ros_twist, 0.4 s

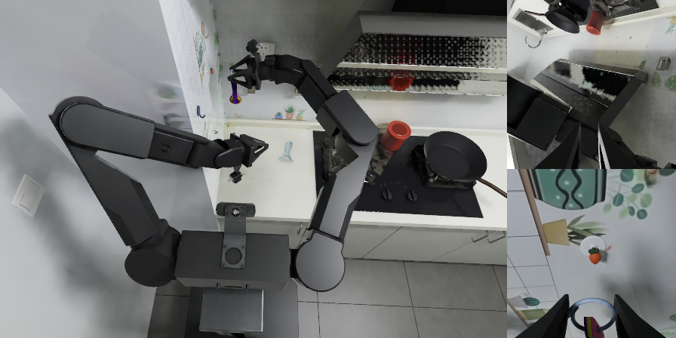R 558 49 599, 7 97 -24, 100 -7 -1, 39. L 335 -59 529, 50 -77 -40, 70 63 -34, 15. Camera -185 -45 1271, 51 1 -86, 5 -100 1

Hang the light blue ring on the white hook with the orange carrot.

right_twist: {linear: {x: 0.002, y: 0.021, z: 0.001}, angular: {x: 0.00, y: 0.00, z: 0.00}}
right_gripper: {position: 0.035}
left_twist: {linear: {x: 0.000, y: 0.000, z: 0.000}, angular: {x: 0.00, y: 0.00, z: 0.00}}
left_gripper: {position: 0.017}
